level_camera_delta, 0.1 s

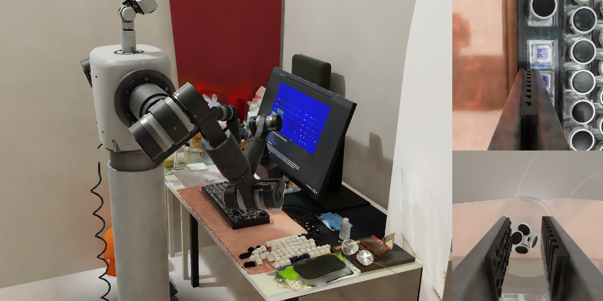R 169 817 1782, 26 96 9, 37 -1 -93, 20. L 56 837 1904, 13 93 -33, -94 1 -35, 0. Camera 884, 0 34 94, 100 0 0

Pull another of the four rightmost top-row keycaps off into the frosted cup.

R496459499501498500499 L500500500
